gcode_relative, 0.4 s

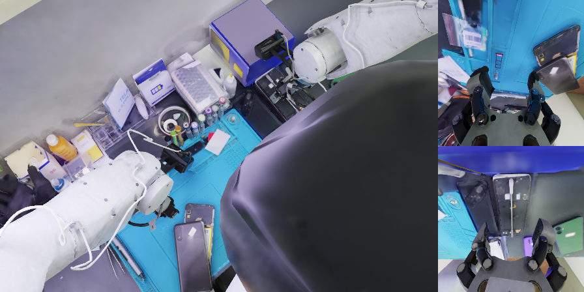R 377 -342 60, 20 -1 -98, -5 -100 0, 96. L 349 93 44, 0 0 -100, -97 -26 0, 74. Camera 159 64 906, 24 -19 -95, -63 -78 0

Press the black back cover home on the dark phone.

T2 G91 G1 X-35.3 Y-1.6 Z8.2 A0.1 B-0.1 C14.8 S95.7
